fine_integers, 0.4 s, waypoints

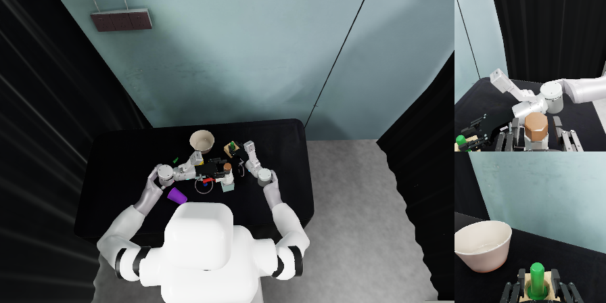R 616 -95 79, 81 54 -21, 56 -83 0, 36. L 416 -50 234, 24 -95 -21, -97 -25 -1, 50. Camera -96 -48 1296, 49 -1 -87, -1 -100 1
61573,-9529,7896,-21028,-6341,-16927,3629,41638,-4965,23411,15643,-12230,12712,4995

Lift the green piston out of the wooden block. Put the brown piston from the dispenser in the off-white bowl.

62277,-9034,7849,-21016,-6344,-16936,0,41863,-5674,23303,15642,-12230,12710,0
